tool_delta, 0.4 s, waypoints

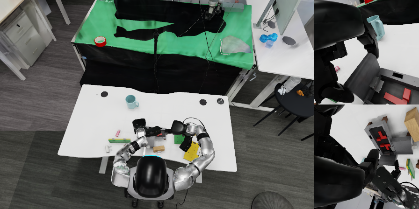R 127 1109 429, -7 100 3, -100 -7 6, 90, tips -15 31 131, -16 135 130, -48 45 63. L -78 1180 498, -4 100 0, -6 0 -100, 74, tips 2 -43 133, -1 -129 133, -40 -46 63. Camera 1255, 1 86 51, 100 -2 0

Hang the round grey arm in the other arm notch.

R500500500500500500505t500501500i500499500 L501502507499501500457t500500500i500499500
